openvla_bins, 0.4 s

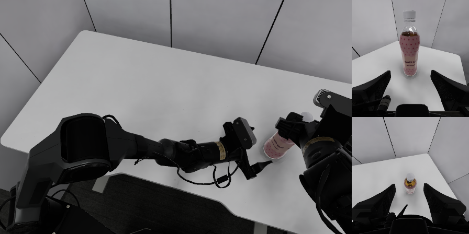R 288 20 477, 38 -28 88, 87 42 -25, 69. L 231 82 631, 90 -6 43, 28 83 -48, 98. Camera 696, 0 -50 -86

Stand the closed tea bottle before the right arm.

128 128 128 128 128 128 178 128 128 128 128 128 128 255
